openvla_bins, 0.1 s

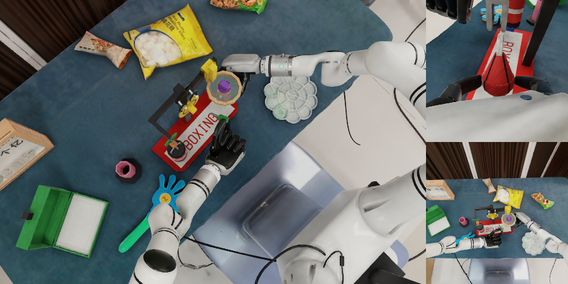R 32 -137 1019, -44 84 32, -88 -47 2, 43, tips 0 96 124, -12 134 148, -18 69 92, -34 75 80, -51 77 69. L 32 -60 917, -3 -98 -21, 44 -20 87, 13, tips -3 100 113, 16 116 144, 20 69 88, 37 74 78, 53 77 69. Camera 1052, 1 -19 -98

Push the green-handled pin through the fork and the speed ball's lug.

128 128 128 128 128 128 0 128 128 128 128 128 128 128 128 128 128 128 128 128 128 128 130 126 128 128 125 130 0 128 128 128 128 128 128 128 128 128 128 128 128 128 128 128
